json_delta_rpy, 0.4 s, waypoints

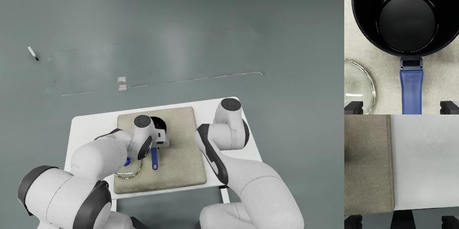R 331 -246 301, -1 0 -100, 1 -100 0, 78. L 369 81 172, 2 0 -100, 5 -100 0, 78. Camera -83 -38 1177, 54 0 -84, -4 -100 -2

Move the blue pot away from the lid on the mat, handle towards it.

{"left": {"position": {"x": 4.7, "y": -13.1, "z": -8.3}, "rotation": {"roll": 0.1, "pitch": 1.5, "yaw": 0.7}}}
